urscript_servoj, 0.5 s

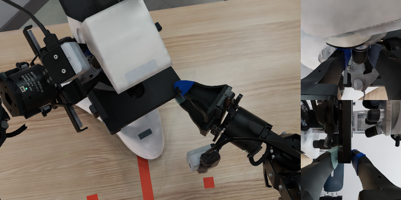R joints 29 13 -20 37 -65 -33 55, 418 -64 172, 68 73 0, 0 0 100, 17. L joints -56 -24 53 41 -7 -43 -25, 458 50 231, 46 -81 -36, -87 -35 -34, 23. Camera 131 23 824, 39 -6 -92, -15 -99 0
servoj([0.5075, 0.2308, -0.3478, 0.6423, -1.1322, -0.5837, 0.9570]) # right
rq_move(212) # right
servoj([-0.9776, -0.4115, 0.9302, 0.7099, -0.1232, -0.7493, -0.4277]) # left
rq_move(195) # left

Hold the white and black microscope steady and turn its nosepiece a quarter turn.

rq_move(255) # right
servoj([-0.9764, -0.4102, 0.9282, 0.7115, -0.1126, -0.7490, -0.4115]) # left
rq_move(161) # left
